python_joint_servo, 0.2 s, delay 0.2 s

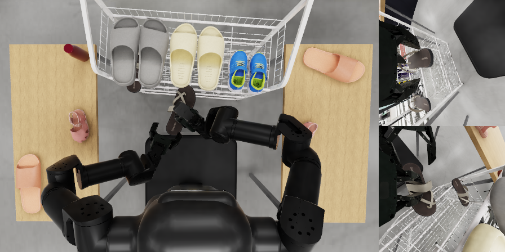R joints -39 -25 97 -91 -73 28 -30, 293 61 -125, 26 43 -87, 76 -65 -9, 24. L joints -13 46 -90 -102 -122 -4 -46, 223 111 -159, 52 -21 -82, 42 91 3, 94. Camera 301 7 1109, -6 1 -100, 1 -100 -1
right.servo_j([-0.687, -0.438, 1.699, -1.593, -1.268, 0.486, -0.521])
right.gripper.move(0.024)
left.servo_j([-0.222, 0.808, -1.577, -1.774, -2.129, -0.067, -0.797])
left.gripper.move(0.094)

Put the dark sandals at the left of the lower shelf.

right.gripper.move(0.000)
left.servo_j([-0.215, 0.795, -1.582, -1.777, -2.126, -0.065, -0.790])
left.gripper.move(0.095)
